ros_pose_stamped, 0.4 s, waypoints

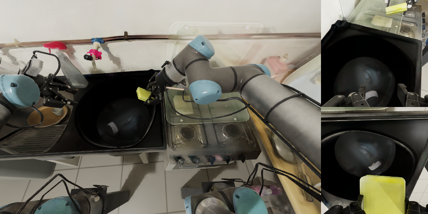R 421 28 251, 0 59 -81, -100 0 0, 60. L 402 322 282, 13 -55 -82, -95 -30 4, 59. Camera 77 -2 745, 50 -5 -86, -5 -100 3
right_pose: {position: {x: 0.4214, y: 0.0284, z: 0.2515}, orientation: {x: -0.672, y: 0.673, z: 0.217, w: 0.219}}
right_gripper: {position: 0.0603}
left_pose: {position: {x: 0.4016, y: 0.3217, z: 0.2824}, orientation: {x: 0.774, y: -0.560, z: 0.226, w: 0.192}}
left_gripper: {position: 0.0586}

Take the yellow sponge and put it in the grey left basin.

right_pose: {position: {x: 0.4212, y: 0.0285, z: 0.2512}, orientation: {x: -0.672, y: 0.673, z: 0.218, w: 0.219}}
right_gripper: {position: 0.0202}
left_pose: {position: {x: 0.4122, y: 0.1563, z: 0.3167}, orientation: {x: 0.770, y: -0.556, z: 0.197, w: 0.241}}
left_gripper: {position: 0.0873}
